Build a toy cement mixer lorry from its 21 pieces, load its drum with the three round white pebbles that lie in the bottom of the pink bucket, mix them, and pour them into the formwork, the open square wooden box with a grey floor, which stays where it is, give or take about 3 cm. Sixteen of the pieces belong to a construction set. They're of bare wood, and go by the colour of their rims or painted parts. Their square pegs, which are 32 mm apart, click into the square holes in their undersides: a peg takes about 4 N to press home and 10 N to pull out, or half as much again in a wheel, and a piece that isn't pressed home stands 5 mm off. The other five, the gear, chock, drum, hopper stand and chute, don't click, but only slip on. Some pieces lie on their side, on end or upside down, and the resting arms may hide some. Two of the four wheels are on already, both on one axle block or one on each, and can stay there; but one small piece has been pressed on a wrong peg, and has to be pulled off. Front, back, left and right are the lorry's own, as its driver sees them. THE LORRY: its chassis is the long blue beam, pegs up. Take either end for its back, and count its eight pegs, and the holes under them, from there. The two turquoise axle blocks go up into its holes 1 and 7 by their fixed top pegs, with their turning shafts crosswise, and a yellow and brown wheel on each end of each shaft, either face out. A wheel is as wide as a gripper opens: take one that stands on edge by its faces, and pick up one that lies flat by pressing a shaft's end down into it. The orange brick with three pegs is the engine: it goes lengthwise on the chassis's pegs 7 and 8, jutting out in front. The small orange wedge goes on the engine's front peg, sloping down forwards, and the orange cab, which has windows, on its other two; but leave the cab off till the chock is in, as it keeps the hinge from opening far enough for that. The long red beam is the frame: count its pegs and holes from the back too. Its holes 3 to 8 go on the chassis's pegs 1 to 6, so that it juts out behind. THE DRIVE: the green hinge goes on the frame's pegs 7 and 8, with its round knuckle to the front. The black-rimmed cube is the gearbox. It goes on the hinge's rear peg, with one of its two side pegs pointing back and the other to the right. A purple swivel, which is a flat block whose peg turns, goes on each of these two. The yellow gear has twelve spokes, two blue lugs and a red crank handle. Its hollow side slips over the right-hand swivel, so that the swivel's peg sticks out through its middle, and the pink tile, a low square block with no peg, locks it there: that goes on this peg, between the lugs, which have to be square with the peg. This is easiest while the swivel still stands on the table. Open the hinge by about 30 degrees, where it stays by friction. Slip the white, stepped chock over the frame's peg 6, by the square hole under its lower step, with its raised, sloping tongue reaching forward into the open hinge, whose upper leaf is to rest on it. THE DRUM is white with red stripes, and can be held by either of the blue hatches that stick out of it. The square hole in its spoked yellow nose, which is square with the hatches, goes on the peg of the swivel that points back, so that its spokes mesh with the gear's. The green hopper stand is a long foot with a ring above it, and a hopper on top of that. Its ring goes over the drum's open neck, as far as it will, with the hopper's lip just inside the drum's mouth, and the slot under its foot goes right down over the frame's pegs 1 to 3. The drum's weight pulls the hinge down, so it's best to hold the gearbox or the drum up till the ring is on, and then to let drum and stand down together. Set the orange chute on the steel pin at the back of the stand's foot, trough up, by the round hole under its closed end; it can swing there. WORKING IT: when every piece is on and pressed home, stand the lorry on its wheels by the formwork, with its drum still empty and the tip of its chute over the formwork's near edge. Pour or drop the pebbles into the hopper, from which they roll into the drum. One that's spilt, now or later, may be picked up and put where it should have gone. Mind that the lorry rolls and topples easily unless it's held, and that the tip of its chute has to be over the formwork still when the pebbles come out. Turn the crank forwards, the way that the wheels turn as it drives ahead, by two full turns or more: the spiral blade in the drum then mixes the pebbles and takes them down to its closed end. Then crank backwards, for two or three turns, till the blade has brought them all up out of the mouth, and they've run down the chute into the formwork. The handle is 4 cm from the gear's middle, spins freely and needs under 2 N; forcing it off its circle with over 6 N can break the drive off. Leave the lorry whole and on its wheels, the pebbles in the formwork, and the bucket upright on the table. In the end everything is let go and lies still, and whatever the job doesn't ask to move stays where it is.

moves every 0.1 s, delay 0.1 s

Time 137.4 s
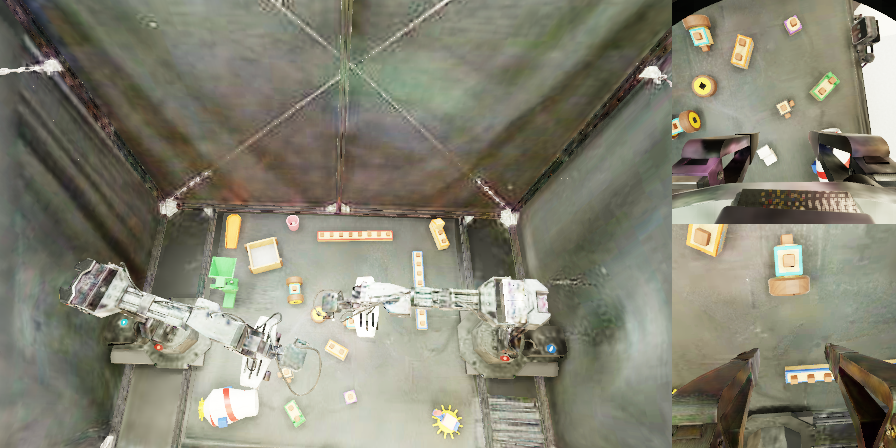C564 R528773314506600502503498600048 L468756282520598493521503598051

R524481496500501508500 L532503511501497503500
R529475496500502510500 L538505513502496503500
R520484497500502507500 L527502511501496502500
R522488497500502507505 L526504512501497501500
R527489496500502509505 L530506515501497501500
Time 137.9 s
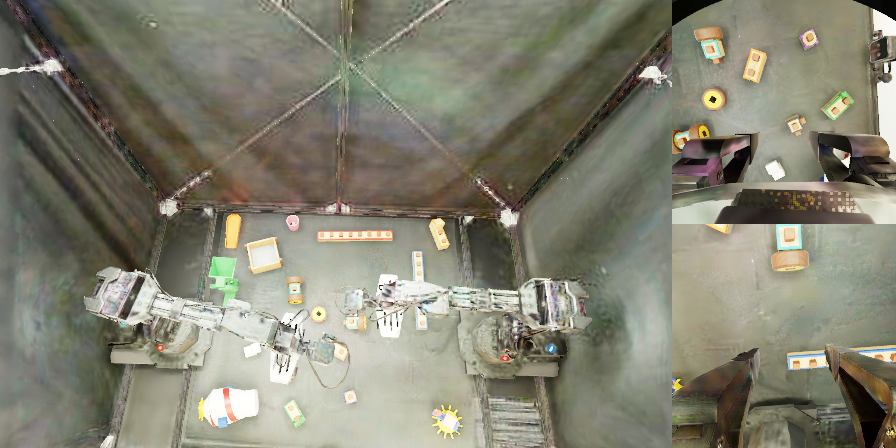C564 R539763312493600503504498600049 L482759286515599496517502599051

R533486495500502511500 L535509518501496502500
R522491497500501507500 L524504514501497501500
R523496496500501507500 L523506516501497502500
R529498496500502508500 L526508517501497502500
R535497495500502511500 L531512523501496502500
